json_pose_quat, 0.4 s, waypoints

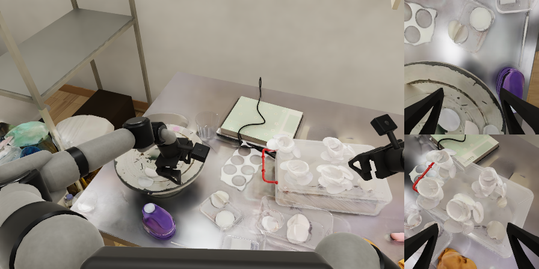R 487 -401 254, 64 29 -71, 42 -91 1, 90. L 497 95 176, -2 -26 -96, -96 28 -6, 74. Camera -92 -7 906, 71 5 -70, 4 -100 -3
{"right": {"position": [0.487, -0.401, 0.254], "rotation": [0.077, -0.903, -0.199, -0.372], "gripper": 0.090}, "left": {"position": [0.497, 0.095, 0.176], "rotation": [0.087, 0.590, -0.796, 0.101], "gripper": 0.074}}

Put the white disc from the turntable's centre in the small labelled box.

{"right": {"position": [0.488, -0.401, 0.256], "rotation": [0.077, -0.903, -0.200, -0.373]}, "left": {"position": [0.519, 0.113, 0.172], "rotation": [0.093, 0.668, -0.728, 0.121], "gripper": 0.075}}
